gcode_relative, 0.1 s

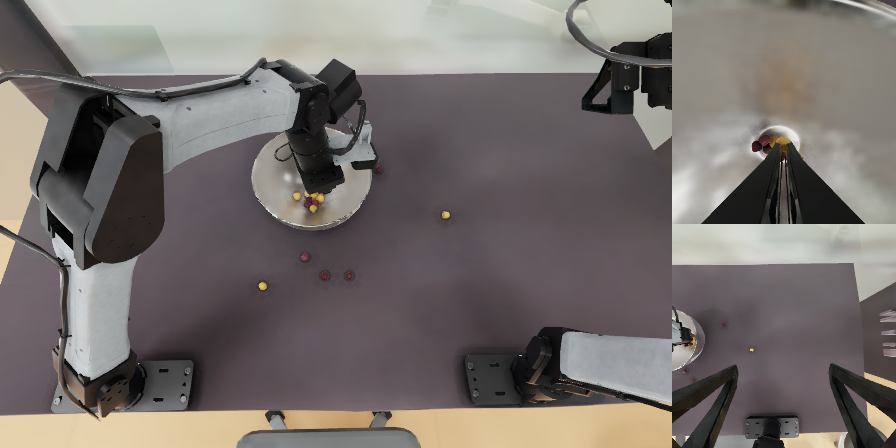R 279 -357 310, 47 0 -88, 0 -100 0, 98. L 332 5 47, 4 -17 -98, -96 -29 1, 7. Camera -33 -2 617, 45 -2 -89, -2 -100 1

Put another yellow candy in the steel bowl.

T2 G91 G1 X0.0 Y0.0 Z0.0 A0.0 B0.0 C0.0 S29.9
